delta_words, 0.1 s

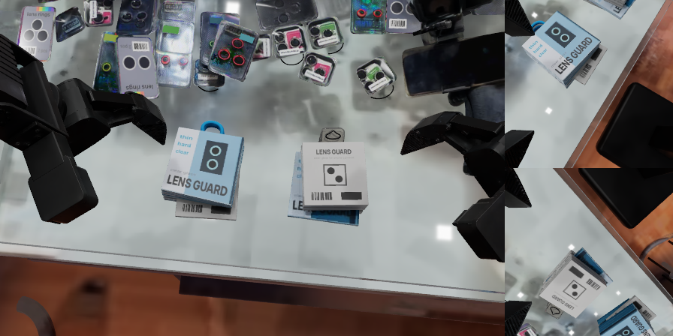R 212 684 191, -38 92 12, -60 -34 72, 103. L -155 698 225, 32 95 -1, -85 29 -44, 103. Camera 792, 0 95 30, 100 0 0

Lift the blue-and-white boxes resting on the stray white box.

R left 29 down 2 away 10 tipaway 2 ccw 15 tipright 7 L right 41 down 3 away 3 tipaway 3 cw 15 tipleft 7
